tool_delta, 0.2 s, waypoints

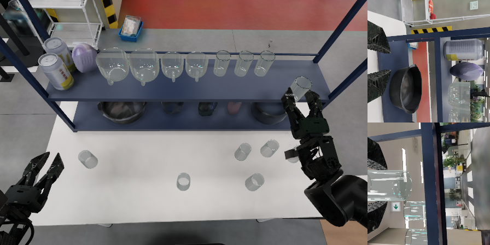R 379 530 434, -4 -9 100, -100 -5 -4, 48. L -382 644 241, 10 26 96, 99 0 -10, 28. Camera 849, 3 87 49, 100 -3 0

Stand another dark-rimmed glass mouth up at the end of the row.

R497489504503500493485 L500500500500500500501
